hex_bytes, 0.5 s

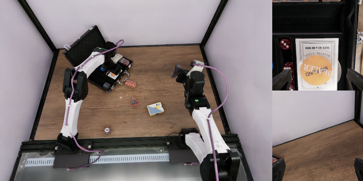R 247 663 502, 3 25 97, 95 29 -10, 89. L -157 868 644, 16 96 24, 84 -1 -54, 71. Camera 923, -1 87 49, 100 1 0

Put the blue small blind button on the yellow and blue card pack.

8008008008008008000007EF5E67A8A108B12C835F
